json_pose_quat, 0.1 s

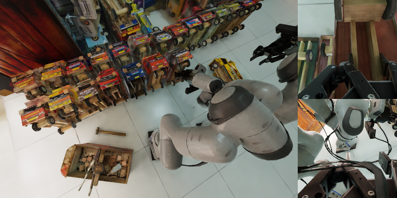R 343 -363 413, -37 87 -33, 86 18 -49, 50. L 443 6 190, 67 18 -72, -26 96 -1, 43. Camera 47 344 931, 28 -11 -95, -16 -99 7
{"right": {"position": [0.343, -0.363, 0.413], "rotation": [0.550, -0.616, -0.535, -0.179], "gripper": 0.050}, "left": {"position": [0.443, 0.006, 0.190], "rotation": [0.372, -0.125, 0.919, 0.046], "gripper": 0.043}}

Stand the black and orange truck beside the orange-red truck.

{"right": {"position": [0.343, -0.364, 0.413]}, "left": {"position": [0.445, 0.007, 0.190], "rotation": [0.374, -0.124, 0.918, 0.046], "gripper": 0.004}}
